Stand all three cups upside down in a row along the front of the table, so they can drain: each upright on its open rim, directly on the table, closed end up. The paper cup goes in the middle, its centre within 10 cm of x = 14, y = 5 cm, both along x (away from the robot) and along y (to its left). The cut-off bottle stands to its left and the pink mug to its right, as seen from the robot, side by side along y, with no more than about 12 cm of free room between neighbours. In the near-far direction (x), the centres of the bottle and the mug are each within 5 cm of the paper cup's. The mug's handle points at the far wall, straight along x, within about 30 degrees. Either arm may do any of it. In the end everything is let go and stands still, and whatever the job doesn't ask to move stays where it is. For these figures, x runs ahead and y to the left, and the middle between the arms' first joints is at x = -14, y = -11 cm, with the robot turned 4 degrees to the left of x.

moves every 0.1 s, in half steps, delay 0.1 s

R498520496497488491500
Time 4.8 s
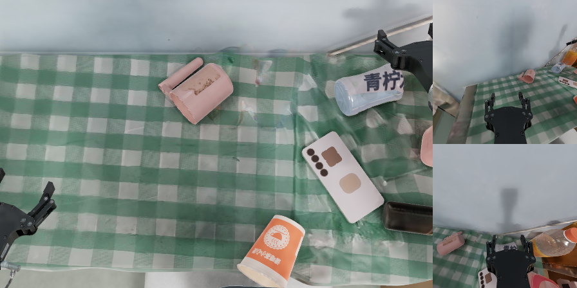C575 R569673336488555583599498515071e598667212 L430683282526530592596501473070e438634152

R494540491492476480500
R502550489490474472500
R501544491490474472500
R501540491489472473500e581444531
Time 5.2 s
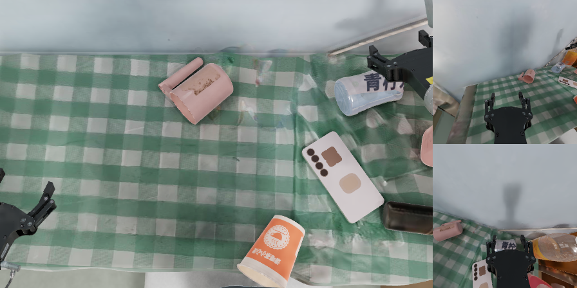C575 R568680334483561577594487531071e609662214 L430683282526530592596501473070e438634152

R502538494492472473500e577440536
R508534496493472471500
R503534495492472473500
R504530498492472473500
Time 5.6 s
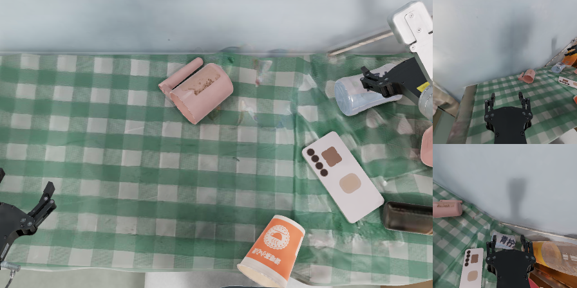C575 R566688331480569569582474550071e622652220 L430683282526530592596501473070e438634152

R504528498492472473500
R504524501492472473500
R504522501494472474500
R505518503494474474500
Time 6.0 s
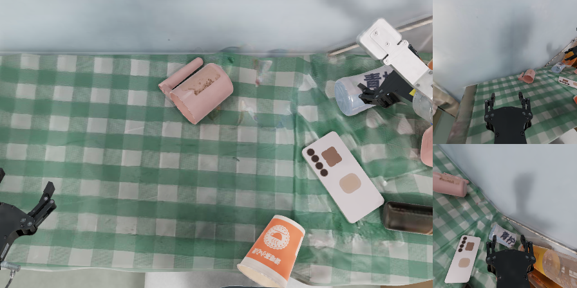C575 R566695329480578560564464568071e628643228 L430683282526530592596501473070e438634152

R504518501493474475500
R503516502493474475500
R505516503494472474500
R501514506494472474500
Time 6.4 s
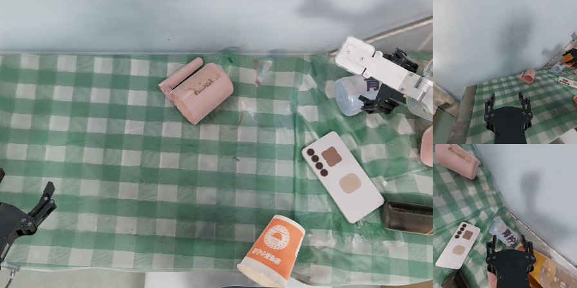C575 R566701328483585551543460581071e630636237 L430683282526530592596501473070e438634152

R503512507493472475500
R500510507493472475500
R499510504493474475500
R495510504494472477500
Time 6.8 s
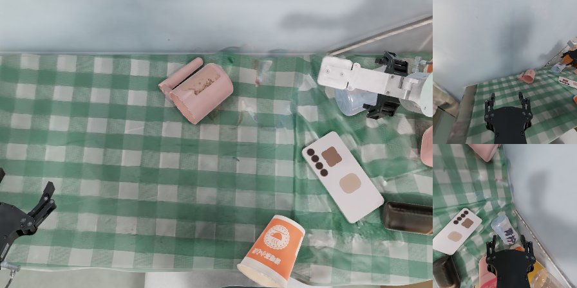C575 R566705327490590542518460590071e629631246 L430683282526530592596501473070e438634152

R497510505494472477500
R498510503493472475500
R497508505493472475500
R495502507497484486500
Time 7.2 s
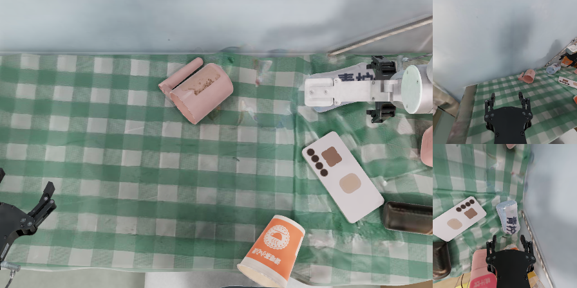C575 R566708326498594535493465593071e626628254 L430683282526530592596501473070e438634152

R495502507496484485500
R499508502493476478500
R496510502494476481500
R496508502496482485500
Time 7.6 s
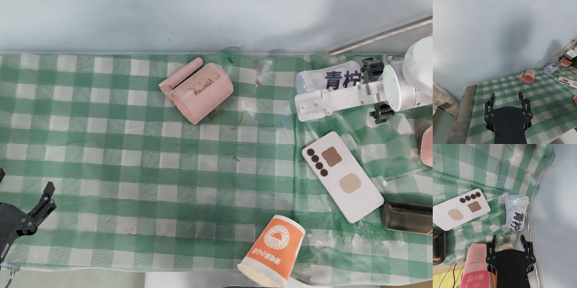C575 R566710326505595531475472593071e623626259 L430683282526530592596501473070e438634152

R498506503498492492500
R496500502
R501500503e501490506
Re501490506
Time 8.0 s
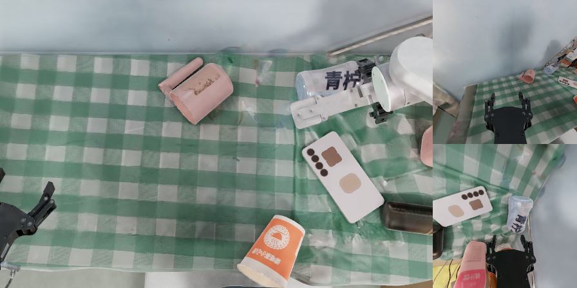C575 R565711326508595530469474591071e621625262 L430683282526530592596501473070e438634152

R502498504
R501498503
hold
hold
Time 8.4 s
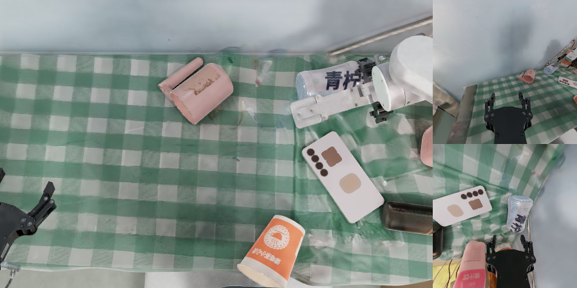C575 R566711326509595530469474591071e621624263 L430683282526530592596501473070e438634152

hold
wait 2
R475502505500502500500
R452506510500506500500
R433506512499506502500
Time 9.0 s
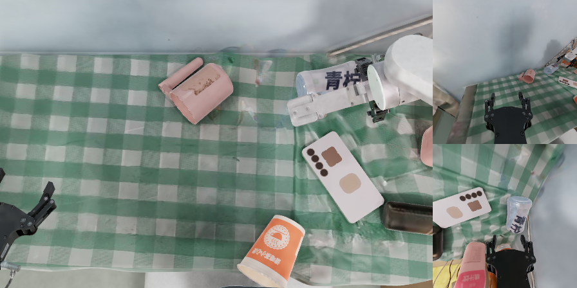C575 R563711327509595530471474592071e619624264 L430683282526530592596501473070e438634152

R432506511499506502500
R432506511500506500500
R432506511500506500500
R456516511
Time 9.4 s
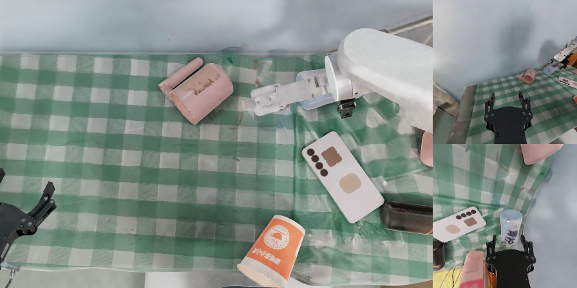C575 R551712329511595529476474594071e609628271 L430683282526530592596501473070e438634152

R482526509e479504510
R499532504e491504503
R501528506
R498524506
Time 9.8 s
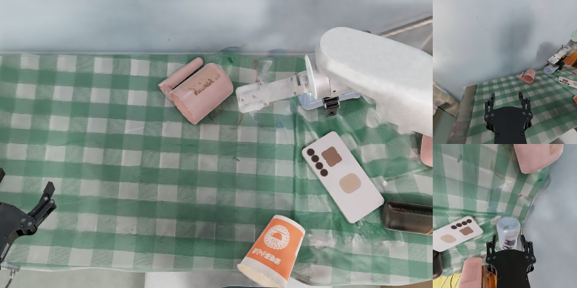C575 R547717332511595529476474594071e604629274 L430683282526530592596501473070e438634152

R497528501
R497522498
R497516498
R497508498499498502493
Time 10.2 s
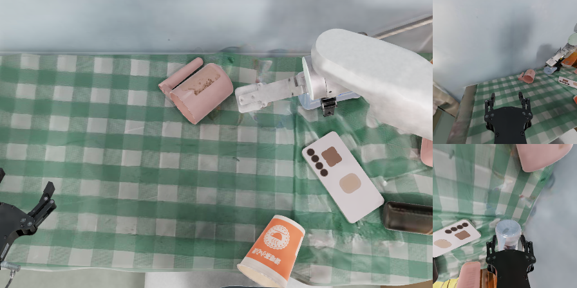C575 R547721333511595529476474594071e602631273 L430683282526530592596501473070e438634152

R499504497499498502493
R499502497500500500486
R501502496500500500486
R499502497500500500486
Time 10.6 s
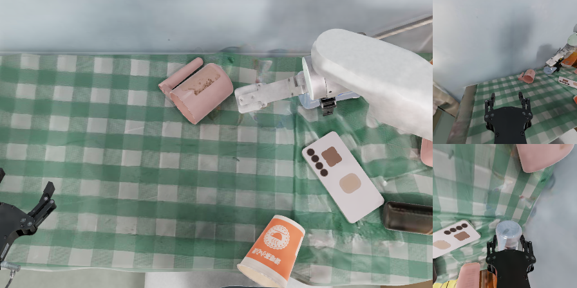C575 R546721333511595529476474594068e602632273 L430683282526530592596501473070e438634152

R499504497500500500493
R501502498500500500493
R487462491496500512493
R473422484495502525490
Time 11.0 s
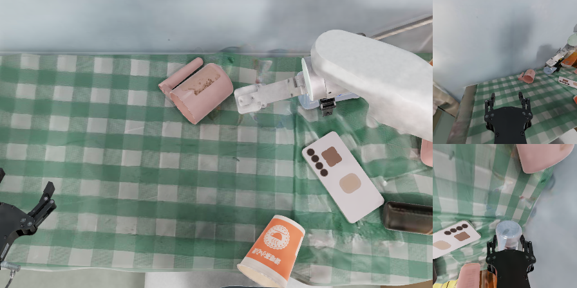C575 R546721333511595529476474593068e602632273 L430683282526530592596501473070e438634152

R482434498499502519490
R499472504
hold
hold
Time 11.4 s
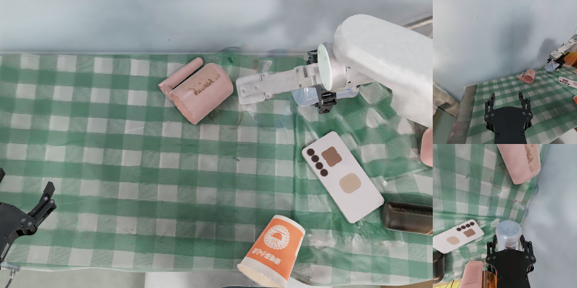C575 R543712330500596527480473594068e607629271 L430683282526530592596501473070e438634152

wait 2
R475492487499500509490
R448484474495500518490
R433482463494500523490
R455490474497502515490
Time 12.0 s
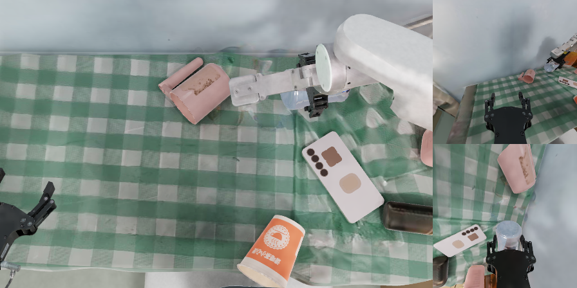C575 R536709327492596525482474595068e607630271 L430683282526530592596501473070e438634152

R456492469496502517490
R443490466495502521490
R436488459496500524490
R456494469497500515490
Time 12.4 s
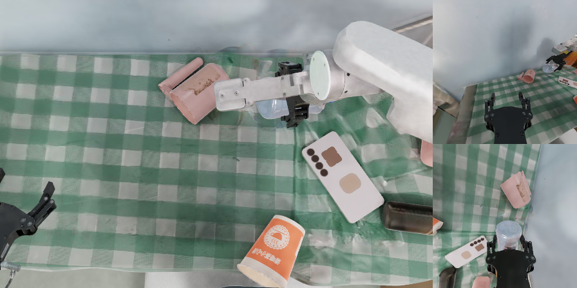C575 R526706322480595523486474596068e608634268 L430683282526530592596501473070e438634152

R455496467496500517490
R443492463495502521490
R434490452494500523490
R453494465494500515490
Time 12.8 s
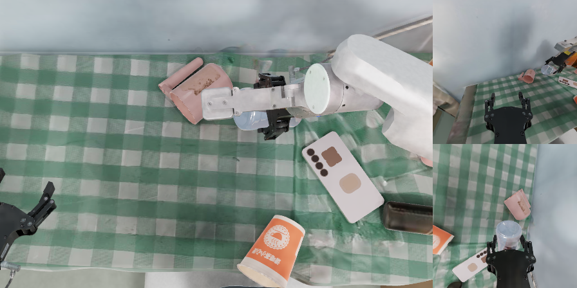C575 R516704315468592521490474596068e607639265 L430683282526530592596501473070e438634152

R453494465496500517490
R446490463495502521490
R435490450493500524490
R434490452493500527490
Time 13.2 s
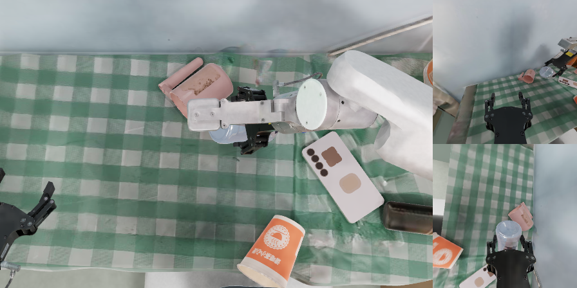C575 R506702309456588519494476597068e606645261 L430683282526530592596501473070e438634152

R434490452492500529490
R446494458494500523490
R445496460493502524490
R436494459492502529490
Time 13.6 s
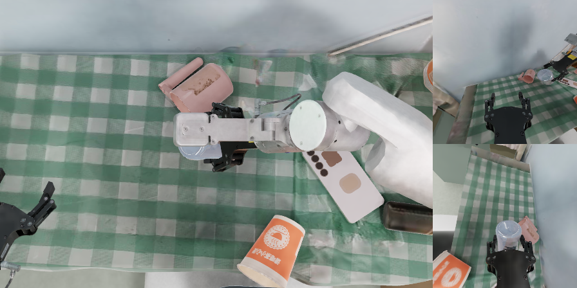C575 R494700301441579517499479598068e604651255 L430683282526530592596501473070e438634152

R453498465494500520490
R453500470494500520490
R440498474495502528490
R437508471491502530490
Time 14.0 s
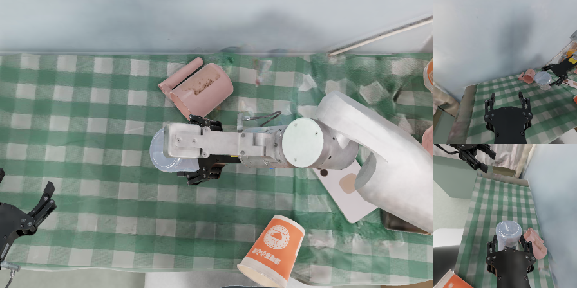C575 R484699295429569515502482598068e601657249 L430683282526530592596501473070e438634152

R440514474490502529490
R445514484491504528490
R447514485492502526490
R452516489492502526490
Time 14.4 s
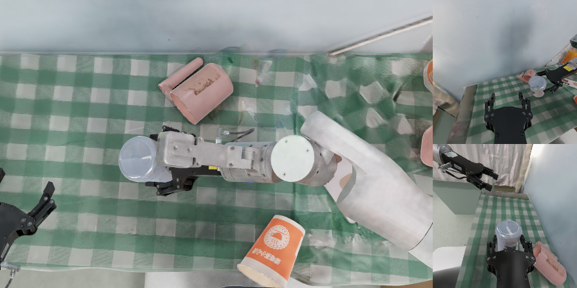C575 R472700291416553512507487599068e596663243 L430683282526530592596501473070e438634152

R455516491493502524490
R458518493494502523490
R461516493494502523490
R467518495492502522490
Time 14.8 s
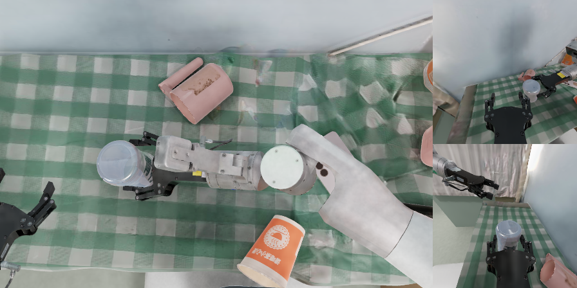C575 R463702290408538511509492599068e590666239 L430683282526530592596501473070e438634152

R469520496492502519490
R476524496494502515490
R481524496496502517490
R489526498495502514490
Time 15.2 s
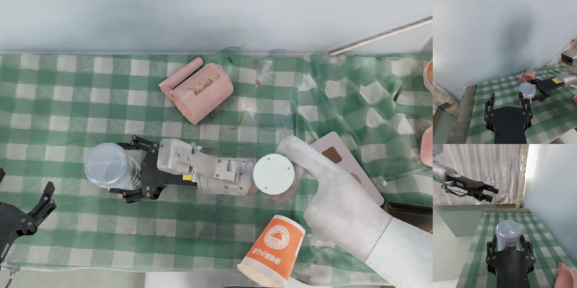C575 R458705289404525511510496599068e584668237 L430683282526530592596501473070e438634152

R495528497495502511490
R497518498497502505490
R498516499498500503490
R497512501
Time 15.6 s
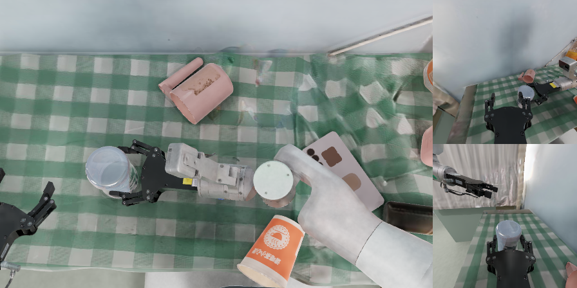C575 R457709289402519511511499599068e581669236 L430683282526530592596501473070e438634152

R499516502
R497512501
R497514501
R498512499
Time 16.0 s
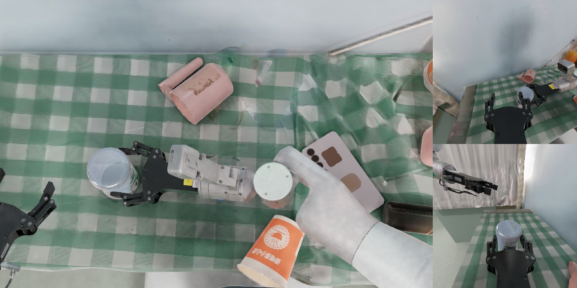C575 R457712289402518511511499599068e579669236 L430683282526530592596501473070e438634152

R498506499
hold
hold
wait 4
R500500500499500502514
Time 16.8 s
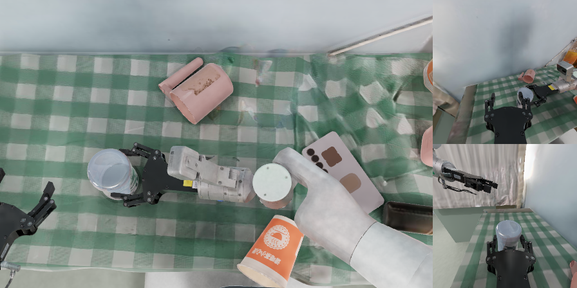C575 R457713289402518511511500599068e579669236 L430683282526530592596501473070e438634152

hold
hold
hold
hold
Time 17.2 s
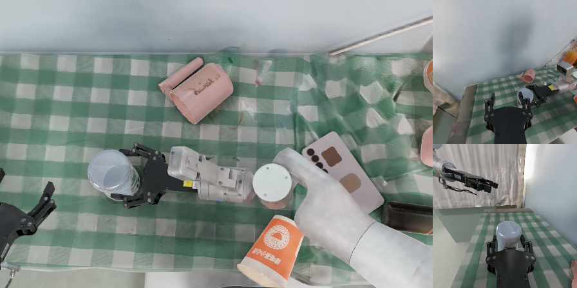C575 R457713289402518511511500599069e578669236 L430683282526530592596501473070e438634152

hold
R513496499
R526494498
R534476497
R533458494
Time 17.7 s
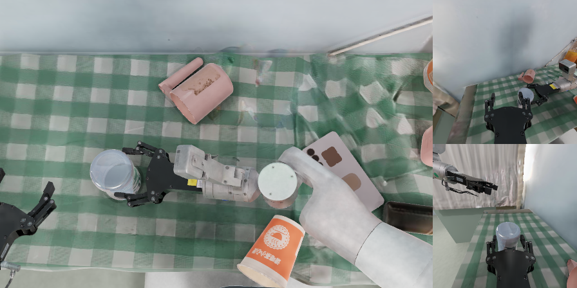C575 R460711289402517511511500599069e581669236 L430683282526530592596501473070e438634152

R528454495
R525464495
R515482496
R508496496
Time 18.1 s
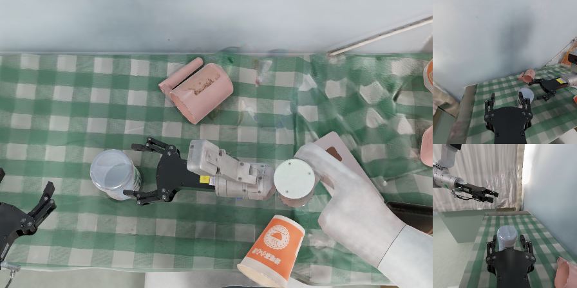C575 R464703289402517511511500599069e588668234 L430683282526530592596501473070e438634152

R503504495
R502504497
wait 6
R530502492503494495500
R557504484504486491500
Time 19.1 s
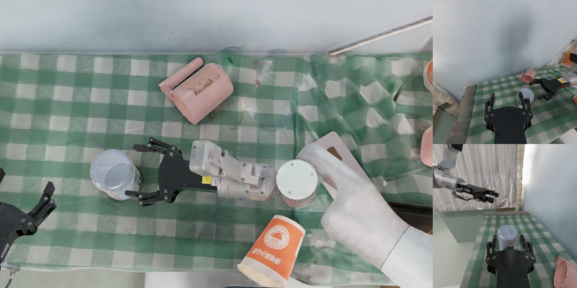C575 R466703288402518510510500599069e590668234 L430683282526530592596501473070e438634152

R568508486505486489500
R569504492507486490500
R571504488508484488500
R558502496507488490500
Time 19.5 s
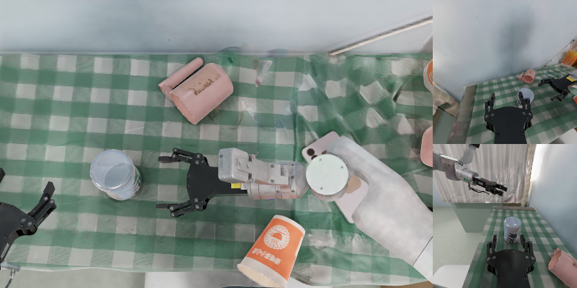C575 R478704283403524500499497600069e599664234 L430683282526530592596501473070e438634152

R557502495507486490500
R564502488508480488500
R548502497506488492500
R546500497506488492500
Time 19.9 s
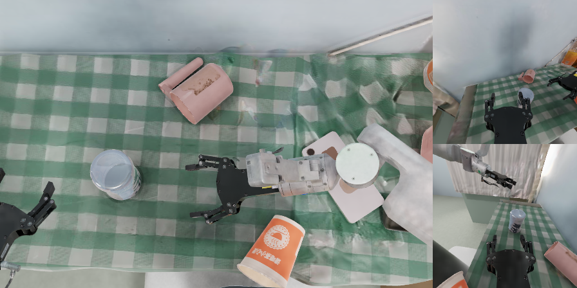C575 R490705280406532490487493599069e608659236 L430683282526530592596501473070e438634152

R554500489508480488500
R563502493510478485500
R561502493510478485500
R553502493509478487500
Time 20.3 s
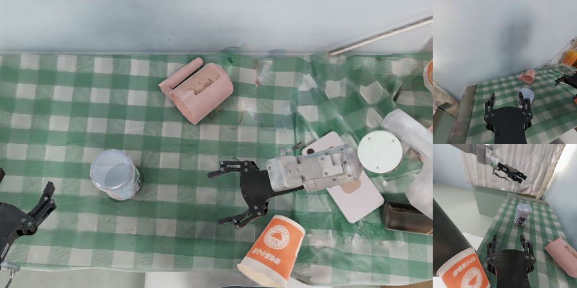C575 R501706277411540479473491596069e613655238 L430683282526530592596501473070e438634152

R551502494509478487500
R547502496509478484500
R546502497510478485500
R540500498509478487500
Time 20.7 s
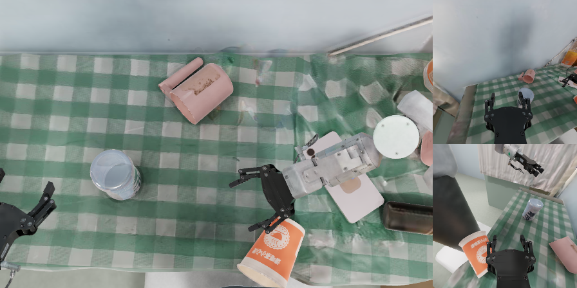C575 R511707274420550467457490590069e616650242 L430683282526530592596501473070e438634152

R538500497509478487500
R536500498509478487500
R533500498509478487500e509466536
R530500499510478485500e508462542
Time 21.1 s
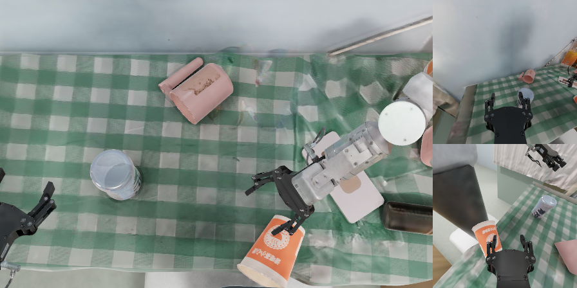C575 R518708273430558459444491582069e617647245 L430683282526530592596501473070e438634152

R531498504510478485500
R529498503510478485500
R523500501509478487500
R518498498509476487500e494462544
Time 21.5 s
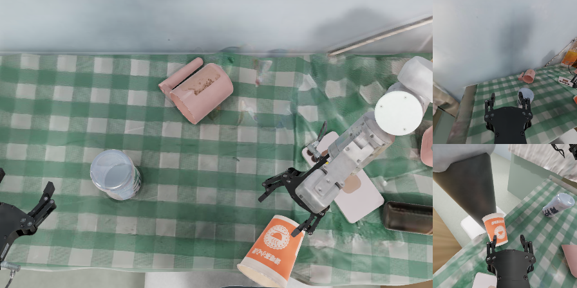C575 R525708271445568451429494571069e618641253 L430683282526530592596501473070e438634152

R514498500508478488500e493456549
R513494509507486493500
R509494508507486493500
R512498501507484490500
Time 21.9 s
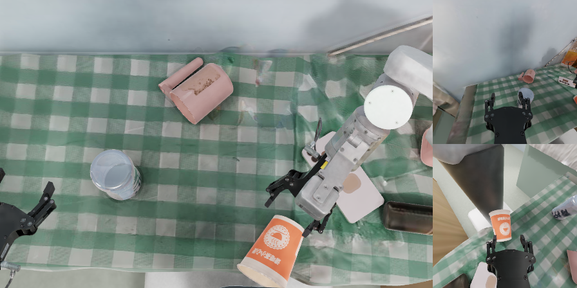C575 R529709270457573448421497561069e617635259 L430683282526530592596501473070e438634152

R507498500506484492500e491466535
R509498501505488493500e492458536
R514498507507488493500
R507496507505492496500
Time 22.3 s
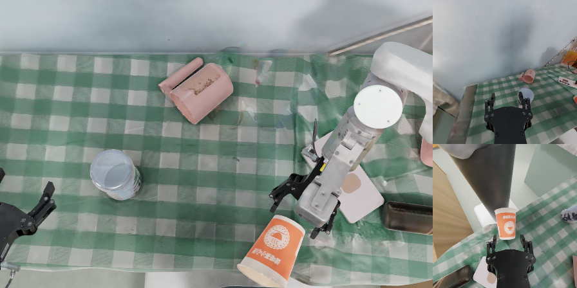C575 R531709269466577446415500553069e615631264 L430683282526530592596501473070e438634152

hold
Re496482512
Re498484511
R500498507
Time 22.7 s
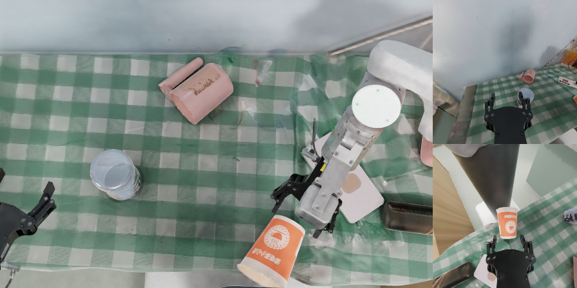C575 R532709269468578446414501551069e615629265 L430683282526530592596501473070e438634152

hold
hold
hold
hold
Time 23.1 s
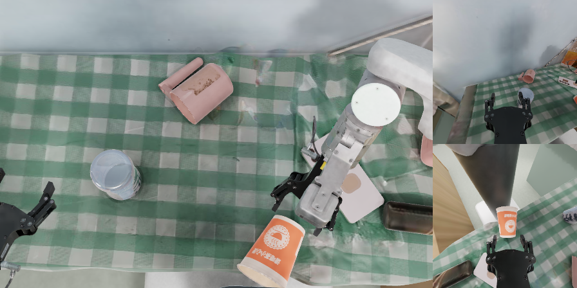C575 R532709270469578446414500551069e615628266 L430683282526530592596501473070e438634152

hold
hold
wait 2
R495530494500496500500
R492558487500494500500
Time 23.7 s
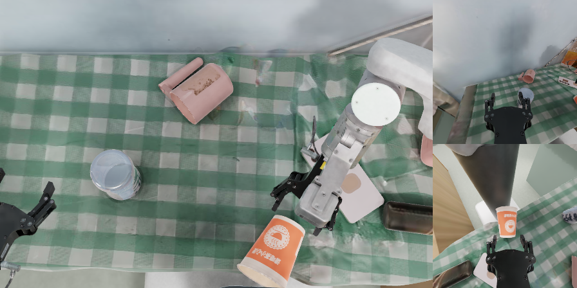C575 R531709270469579447414500551069e614628266 L430683282526530592596501473070e438634152

R494552484
R494546481e480498515
R492550483e478496519
R499542487
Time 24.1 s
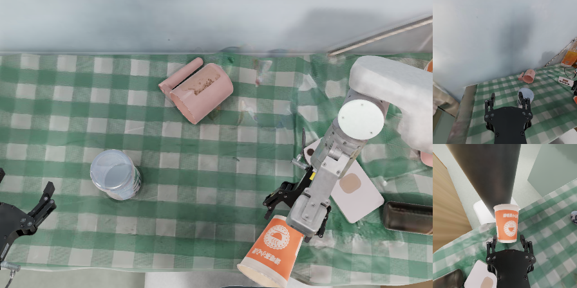C575 R529720267469578446413500549069e611631268 L430683282526530592596501473070e438634152

R497528493
R497518493
R500514493
R501508496500498500494e493492510
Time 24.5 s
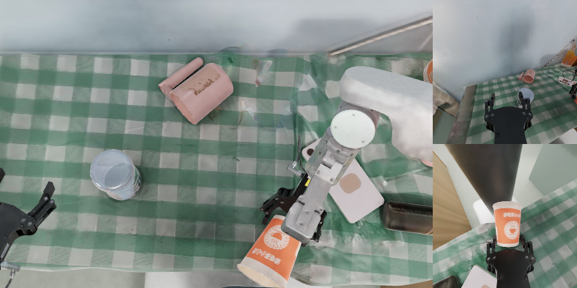C575 R529724266470578446413500549069e608632269 L430683282526530592596501473070e438634152

R501504496500498500494e496490509
R502500501500498500488
R502500501500500500488
R500500500500500500488
